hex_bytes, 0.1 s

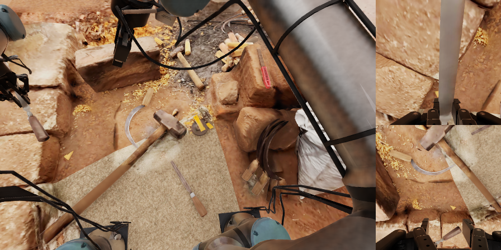R -156 341 374, -42 91 -4, 8 0 -100, 54. L -558 580 371, 13 96 -25, 82 4 57, 21. Camera 844, 6 89 46, 100 -7 0

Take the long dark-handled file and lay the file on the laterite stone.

80080080080080080063182971A89B83C7C68CDFFF
